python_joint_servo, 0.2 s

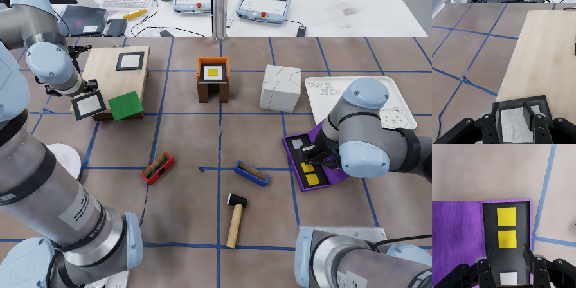R joints 79 -103 144 -131 -90 -202, 321 -301 68, 0 0 -100, -20 98 0, 44. L joints -70 -104 -101 -211 -102 184, 519 477 156, 45 38 -81, 38 -90 -21, 37. Camera 4 -2 725, 49 2 -87, 2 -100 -1
right.servo_j([1.380, -1.806, 2.515, -2.294, -1.567, -3.523])
right.gripper.move(0.044)
left.servo_j([-1.227, -1.814, -1.765, -3.680, -1.776, 3.208])
left.gripper.move(0.037)

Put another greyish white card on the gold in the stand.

left.servo_j([-1.289, -1.744, -1.870, -3.560, -1.887, 3.314])
left.gripper.move(0.036)
